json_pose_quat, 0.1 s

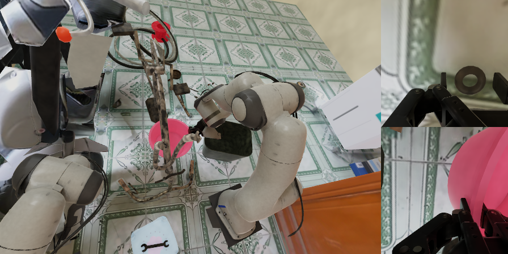R 458 -353 238, 5 50 -86, 12 86 50, 15. L 230 443 14, 0 0 -100, 10 99 0, 62. Camera 65 -4 1218, 40 -33 -86, -36 -91 19
{"right": {"position": [0.458, -0.353, 0.238], "rotation": [0.007, 0.063, 0.963, 0.261], "gripper": 0.015}, "left": {"position": [0.230, 0.443, 0.014], "rotation": [0.001, -0.050, -0.999, -0.001], "gripper": 0.062}}

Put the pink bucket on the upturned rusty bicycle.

{"right": {"position": [0.479, -0.299, 0.175], "rotation": [0.016, 0.074, 0.965, 0.251], "gripper": 0.000}}
